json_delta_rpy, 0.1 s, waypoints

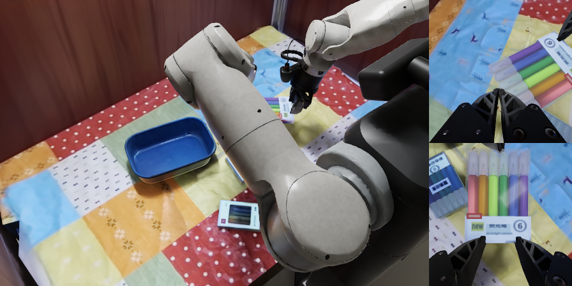R 389 -222 91, 14 17 -98, 78 -62 0, 44. L 476 -104 92, 19 -42 -89, -92 -38 -1, 0. Camera -119 460 933, 50 -38 -78, -60 -80 0

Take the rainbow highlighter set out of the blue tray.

{"right": {"position": {"x": -13.2, "y": -39.6, "z": 0.0}, "rotation": {"roll": 0.7, "pitch": -0.6, "yaw": -4.1}}, "left": {"position": {"x": -14.4, "y": -56.7, "z": -2.1}, "rotation": {"roll": -0.8, "pitch": 0.6, "yaw": -5.2}}}
